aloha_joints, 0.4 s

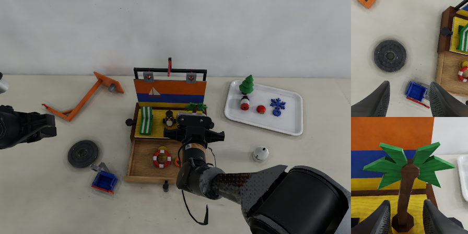R joints 44 128 -65 59 -52 -26, 468 -60 91, 95 -3 -32, -4 -100 0, 33. L joints 1 75 -61 -12 54 -4, 318 274 236, 44 -15 -88, 13 -96 23, 42. Camera 91 -20 628, 58 2 -81, 4 -100 0
[0.020, 1.314, -1.061, -0.207, 0.944, -0.063, 0.42, 0.768, 2.235, -1.133, 1.023, -0.914, -0.455, 0.34]

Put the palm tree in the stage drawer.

[0.020, 1.314, -1.061, -0.207, 0.944, -0.063, 0.44, 0.763, 2.242, -1.144, 1.006, -0.894, -0.456, 0.27]
